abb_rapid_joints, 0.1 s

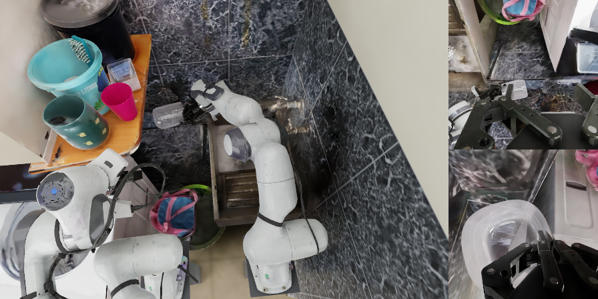R joints 5 59 16 -74 48 128 -124, 691 141 240, -6 76 -64, -98 -18 -11, 6. L joints 2 -89 9 -167 9 106 2, 243 275 586, 46 1 -89, -1 100 1, 88. Camera -83 -37 1313, 47 -3 -88, -9 -100 -1
T_ROB_R: MoveAbsJ [5.3,59.2,15.6,-73.8,48.2,127.9,-123.9], vmax, fine, tool0;
T_ROB_R: g_MoveTo 6.0;
T_ROB_L: MoveAbsJ [1.8,-88.7,9.4,-166.7,9.0,105.7,2.5], vmax, fine, tool0;
T_ROB_L: g_MoveTo 88.4;

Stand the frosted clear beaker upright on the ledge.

T_ROB_R: MoveAbsJ [8.7,51.1,11.9,-78.4,41.2,130.3,-125.3], vmax, fine, tool0;
T_ROB_R: g_MoveTo 0.3;
